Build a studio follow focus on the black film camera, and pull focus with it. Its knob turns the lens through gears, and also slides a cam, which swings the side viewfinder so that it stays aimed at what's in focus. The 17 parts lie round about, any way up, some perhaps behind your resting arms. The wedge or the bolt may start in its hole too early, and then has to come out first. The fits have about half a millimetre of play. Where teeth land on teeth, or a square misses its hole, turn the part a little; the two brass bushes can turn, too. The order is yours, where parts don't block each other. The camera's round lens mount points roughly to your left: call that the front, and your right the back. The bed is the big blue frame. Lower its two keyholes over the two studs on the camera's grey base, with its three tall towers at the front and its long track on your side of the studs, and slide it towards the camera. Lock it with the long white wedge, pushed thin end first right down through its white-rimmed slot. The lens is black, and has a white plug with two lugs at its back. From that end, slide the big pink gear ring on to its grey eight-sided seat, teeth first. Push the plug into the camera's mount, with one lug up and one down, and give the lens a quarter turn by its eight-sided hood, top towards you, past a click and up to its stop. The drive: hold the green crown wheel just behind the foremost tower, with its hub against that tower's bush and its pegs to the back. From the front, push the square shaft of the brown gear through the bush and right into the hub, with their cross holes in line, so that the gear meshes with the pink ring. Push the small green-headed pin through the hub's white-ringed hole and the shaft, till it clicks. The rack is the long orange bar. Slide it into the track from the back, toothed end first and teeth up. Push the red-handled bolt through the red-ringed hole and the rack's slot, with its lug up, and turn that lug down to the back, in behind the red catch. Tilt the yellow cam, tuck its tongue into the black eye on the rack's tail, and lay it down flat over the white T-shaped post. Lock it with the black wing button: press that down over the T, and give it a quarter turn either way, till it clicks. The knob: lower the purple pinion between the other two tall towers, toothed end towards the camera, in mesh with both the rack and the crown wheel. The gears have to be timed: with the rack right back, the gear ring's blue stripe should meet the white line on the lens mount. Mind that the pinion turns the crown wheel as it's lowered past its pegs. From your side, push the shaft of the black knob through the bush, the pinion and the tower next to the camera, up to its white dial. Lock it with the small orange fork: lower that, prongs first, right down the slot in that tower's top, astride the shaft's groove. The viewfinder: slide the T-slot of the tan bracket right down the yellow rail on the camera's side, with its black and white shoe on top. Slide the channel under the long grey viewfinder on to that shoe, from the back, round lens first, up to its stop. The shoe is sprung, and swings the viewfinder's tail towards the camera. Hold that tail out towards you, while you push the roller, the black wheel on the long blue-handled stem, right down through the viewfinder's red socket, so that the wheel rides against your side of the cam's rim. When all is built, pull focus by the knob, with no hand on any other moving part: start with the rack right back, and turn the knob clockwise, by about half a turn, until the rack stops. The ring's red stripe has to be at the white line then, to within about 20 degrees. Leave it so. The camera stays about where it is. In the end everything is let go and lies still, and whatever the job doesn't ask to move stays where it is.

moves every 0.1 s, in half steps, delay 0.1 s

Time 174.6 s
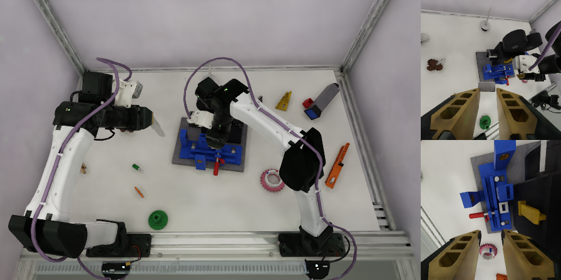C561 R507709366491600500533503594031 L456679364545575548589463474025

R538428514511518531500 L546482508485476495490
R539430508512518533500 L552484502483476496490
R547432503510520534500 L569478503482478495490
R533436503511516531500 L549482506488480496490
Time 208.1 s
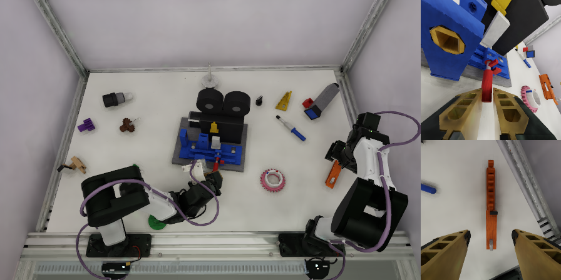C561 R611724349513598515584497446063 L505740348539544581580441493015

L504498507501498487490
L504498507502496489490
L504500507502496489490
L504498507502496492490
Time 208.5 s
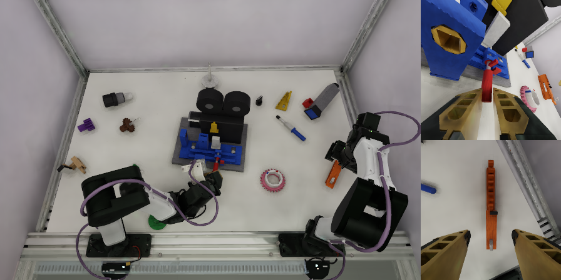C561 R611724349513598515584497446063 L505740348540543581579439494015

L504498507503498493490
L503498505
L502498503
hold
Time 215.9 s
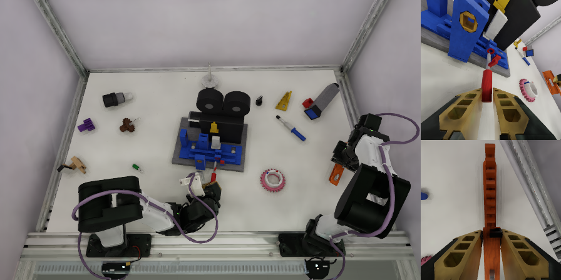C561 R614730352510598515584499446025 L503739338536542583581441495015

R501478502
R500492500
hold
hold
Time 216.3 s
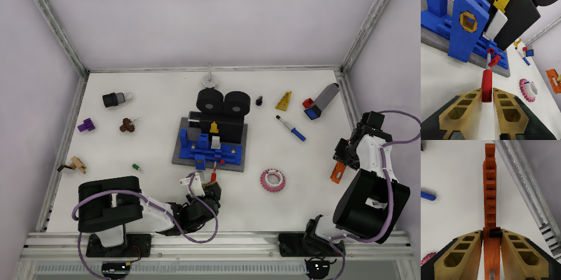C561 R614726352511598517584499446025 L503739338536542583581441495015

hold
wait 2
R493500504499488498490
R483498506499474498490
R472496511499462498490
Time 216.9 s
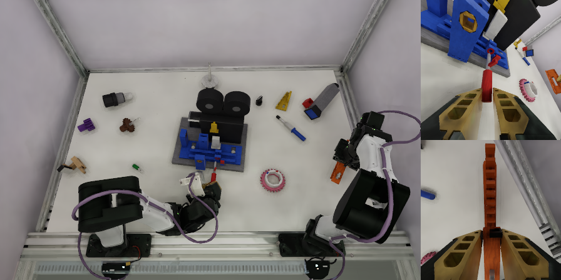C561 R614726352511598516585499447025 L503739338536542583581441495015

R456494517501452497490
R445490519502446499490
R444488517503444498490
R444488513503444498490
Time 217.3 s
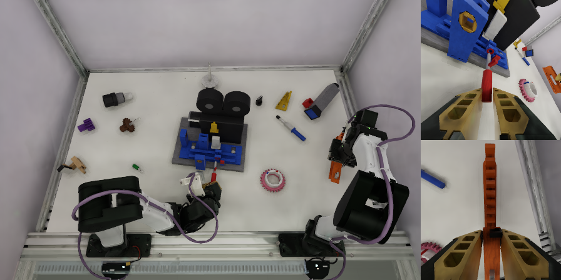C561 R609726355510598518594497467025 L503739338536542583581441495015

R443490511503442498490
R442492509504442499490
R439494506503442501490
R438494504502442499490
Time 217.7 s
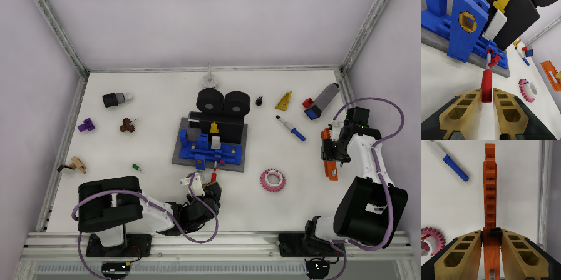C561 R602723357507597522600495493025 L503739338536542583580441495015

R436496501502442499490
R438498500502444499490
R441502498500444500490
R441508498497444499490
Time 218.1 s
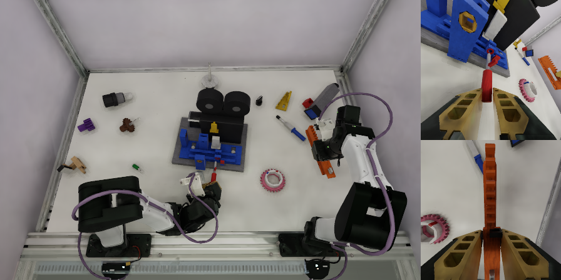C561 R594722359503597525598492519025 L503739338536542583580441495015

R440510499493442500490
R438512500493442500490
R439512502491442501490
R440516503491444501490
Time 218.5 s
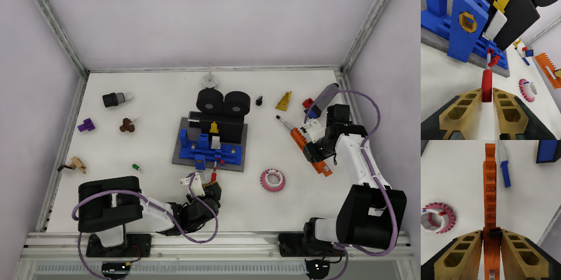C561 R586722359499597524589490545025 L503739338536542583580441495015

R442518502488444500490
R440518499489444502490
R440518499489444502490
R439518494489442502490
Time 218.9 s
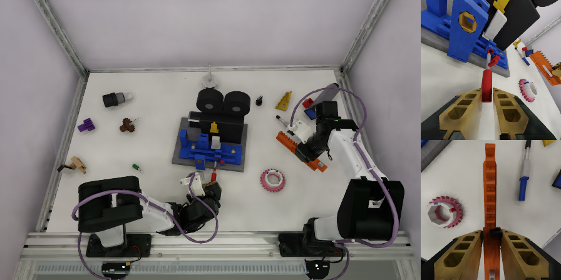C561 R579722361495598520574490567025 L503739338536542583580441495015

R438518493489442502490
R439518490489442502490
R439518487489444502490
R440518484489444502490
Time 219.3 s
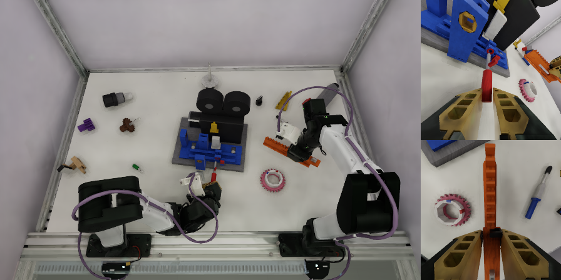C561 R571723361492598517553490584025 L503739338536542583580441495015

R440520482488444503490
R441520486489448505490
R443520489491454504490
R455518489492468505490
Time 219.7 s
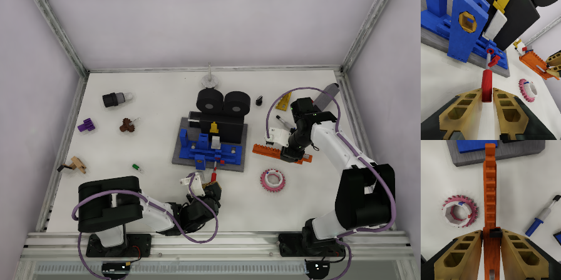C561 R563724361490599513529490595025 L503739338536542583580441495015

R460520490492478505490
R467522493492488505490
R465526494492490505490
R467524497492494505490
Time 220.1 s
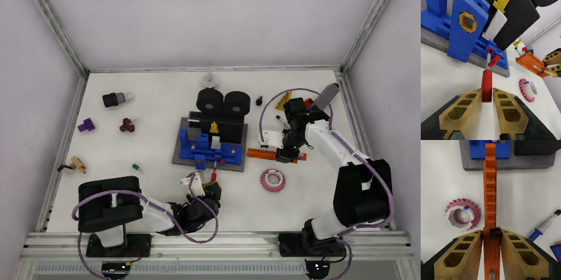C561 R559725361489599511520491598025 L503739338536542583580441495015

R473522499494496506490
R475522497493496504490
R473524496492496505490
R471528492491496504490
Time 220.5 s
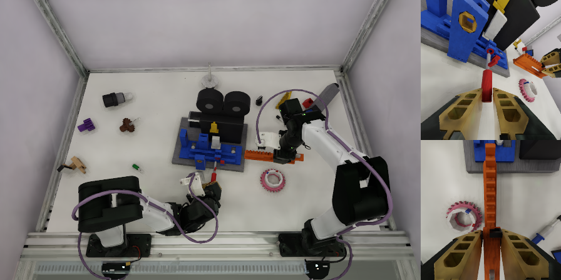C561 R556726360489599510517492598025 L503739338536542583580441495015

R477524494492496505490
R481520496493498504490
R483518496494500506490
R485518495494500506490
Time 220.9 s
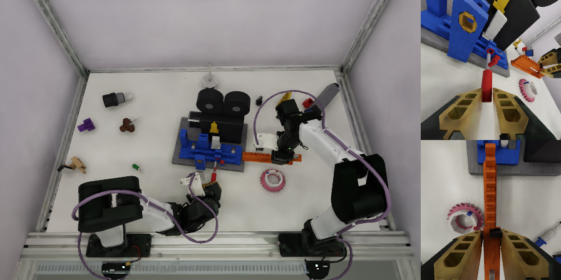C561 R555728360489599508515493599025 L503739338536542583580441495015

R485518495493500504490
R484518494493500504490
R487516494493500504490
R491512494495502503490
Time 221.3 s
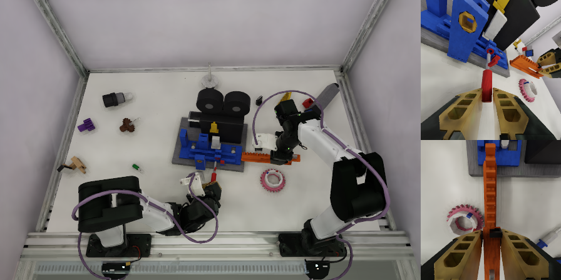C561 R554729360488599507515494599025 L503739338536542583580441495015

R497508495
R498506494
R500506493
R501506494
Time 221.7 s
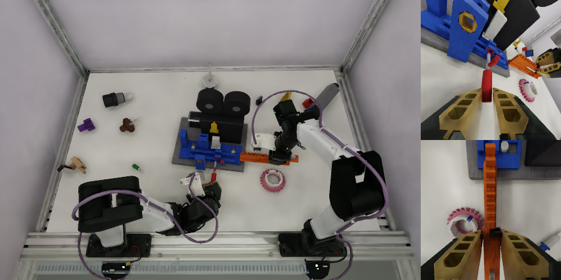C561 R553729360486599507516495599025 L503739338536542583580441495015

R503506493
R502504496
hold
hold
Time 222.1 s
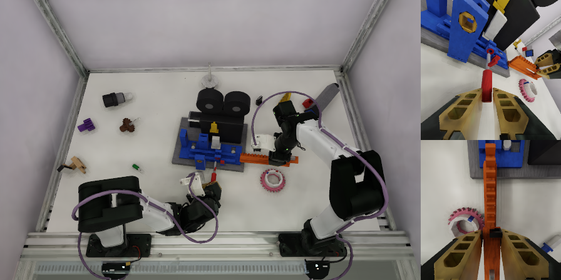C561 R553730359487599506516496599025 L503739338536542583580441495015

hold
R498502504503500505490
R494504509508500512490
R491508508507500510490
R490508507505502508490
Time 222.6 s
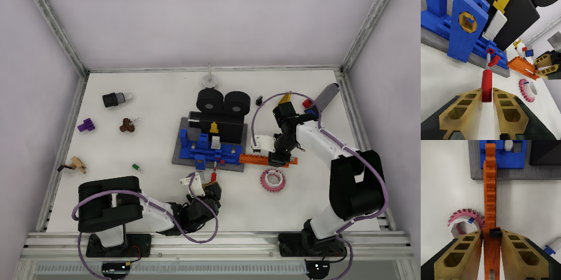C561 R552731359485599506516497599025 L503739338536542583580441495015

R491504508505500504490
R492504505
R495502503
R497502502
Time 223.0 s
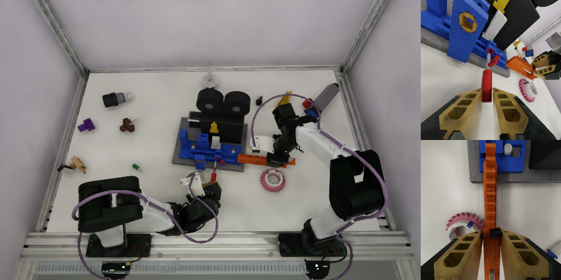C561 R551732359482598507516496599025 L503739338536542583580441495015

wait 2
R498500501
hold
R497500502
hold
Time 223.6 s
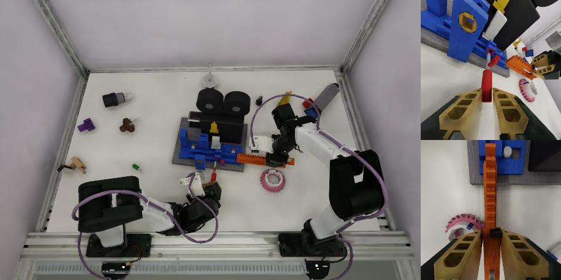C561 R550732360482598508516495599025 L503739338536542583580441495015

R497500502
R497500502
R495500503
R493500504
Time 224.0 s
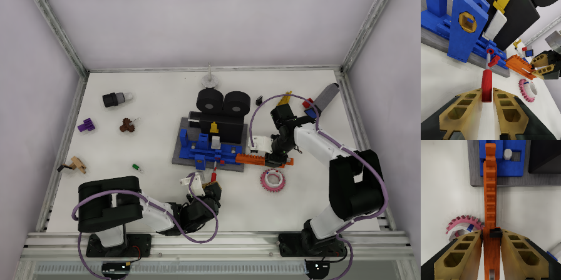C561 R549732359482598508516495599025 L503739338536542583580441495015

R493500504
R493500504
R496500505
R498498504
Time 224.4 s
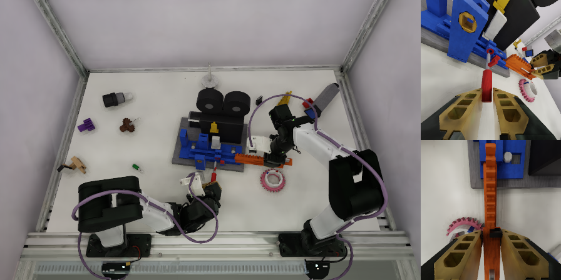C561 R548732359481598508516495599025 L503739338536542583580441495015

hold
R501498504
R501498504
R501498504
R501498504
R501498504
R502498506
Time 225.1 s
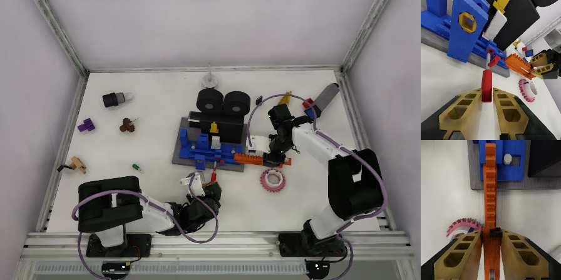C561 R548732360481598508516495599025 L503739338536542583580441495015

R502498503
R504498502
R504498502
R504498502
R504498502
R504498502
R499498503
R497498502500504500490
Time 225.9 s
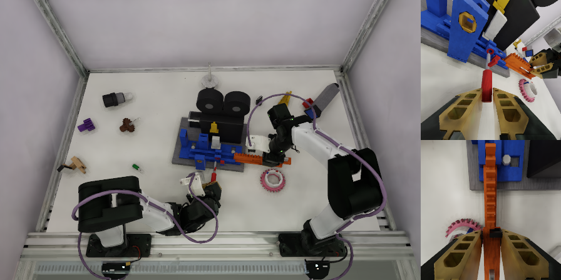C561 R548732360482598508516495599025 L503739338536542583580441495015

R485500503
R476500504
R466500506
R461500506
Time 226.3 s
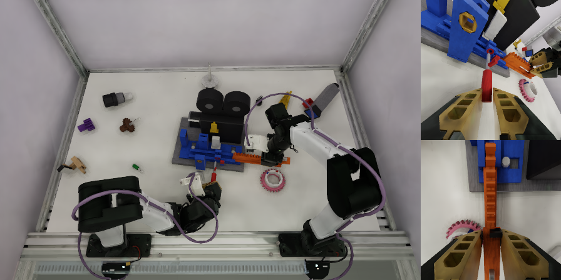C561 R546732360483598508516495599025 L503739338536542583580441495015

R459500507
R463500505
R472500504
R476500506
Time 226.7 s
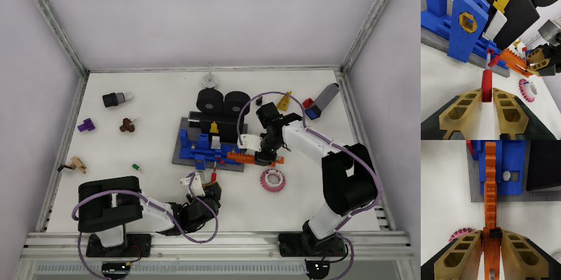C561 R541732361484598507516495599025 L503739338536542583580441495015

R476500506
R473500506
R476500506
R476500506501498504490
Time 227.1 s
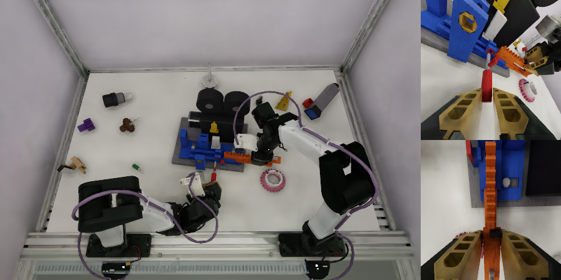C561 R539732361484598507517496598025 L503739338536542583580441495015

R473500506
R477500505
R483500504
R489500502
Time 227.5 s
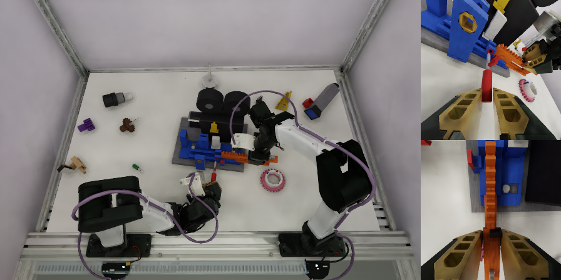C561 R536732362484598507516495599025 L503739338536542583580441495015

R489500502
R489500502
R489500502
R489500502
R489500502
R491500501
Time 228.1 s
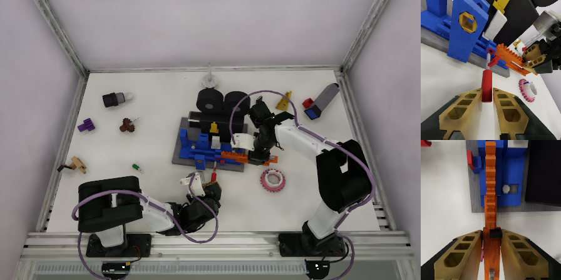C561 R536732362484598507516496599025 L503739338536542583580441495015

R492500503
R492500503
R494500502
R494500502
R494500502
R494500502
R494500502
R494500502
R494500502
R494500502
R496500501
R494500502
R489500502
R483500504501502502490
R473500506
R459498507
R449500509
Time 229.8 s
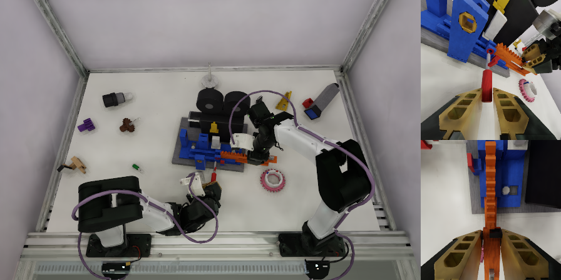C561 R535732362484598507516496599025 L503739338536542583580441495016

R449498509
R467500507
R476500506
R480500506
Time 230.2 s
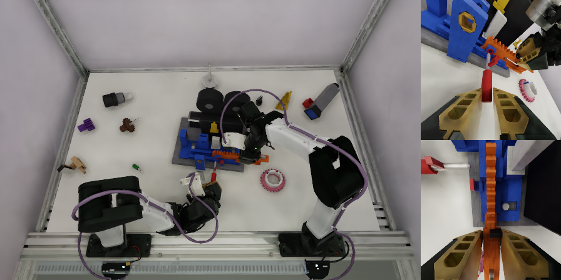C561 R528732363482598507516496599025 L503739338536542583580441495016

R477498505
R477498505
R477498505502502499490
R477498505502500499490
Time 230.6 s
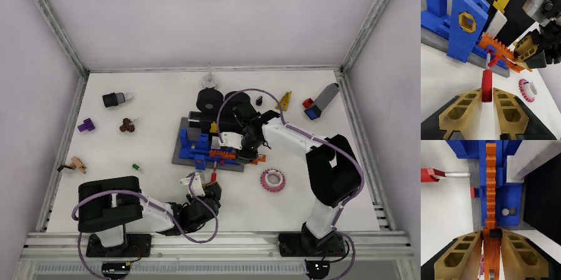C561 R526732363482598507516496599025 L503739338536542583580441495016

R480498506
R486498504
R492498503
R495498503
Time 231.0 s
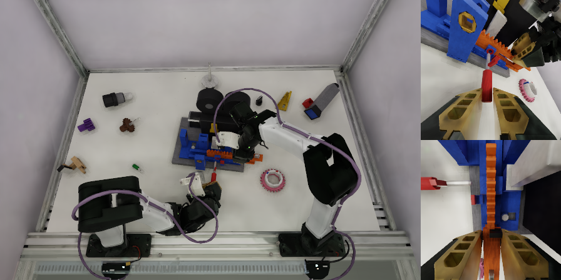C561 R523732364482598507516496599025 L503739338536542583580441495016

R497498502
R497498502
R497498502
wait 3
R495500503
R491500504499504498490
R482498505
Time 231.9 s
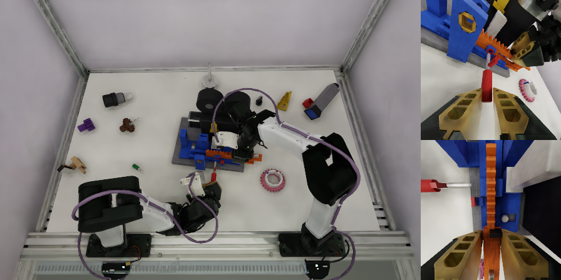C561 R522732364482598507516496599025 L503739338536542583580441495016

R477498505
R479498504
R491498504
R491498504502502499490
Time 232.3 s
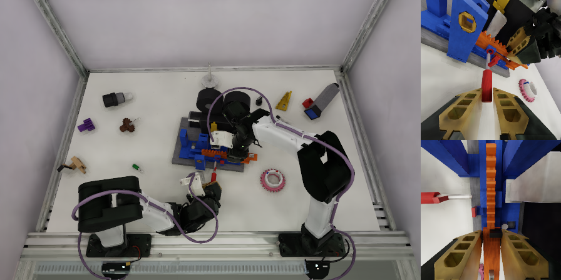C561 R518732364482598507516496599025 L503739338536542583580441495016

R491498504
R486498504
R488498503
R491498504
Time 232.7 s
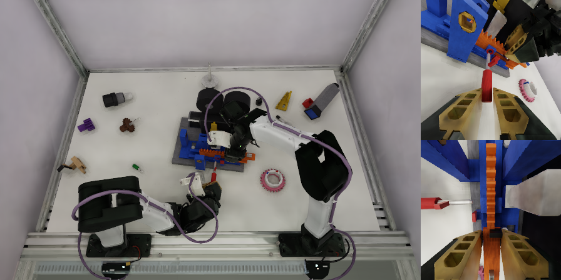C561 R516732365482598507515496599025 L503739338536542583580441495016

R495498503
R497498502
hold
hold
